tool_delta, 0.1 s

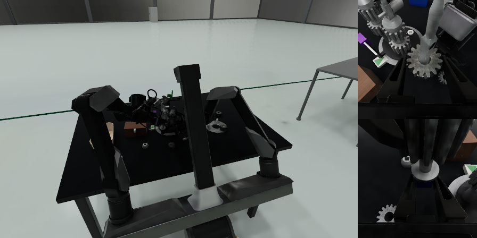R -86 601 843, -95 30 -3, -3 -2 100, 22. L -91 522 838, 58 49 65, 73 3 -68, 51. Camera 680, 0 53 85, 100 0 0

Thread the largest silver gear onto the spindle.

R500500500500500500478 L499498502500502501489
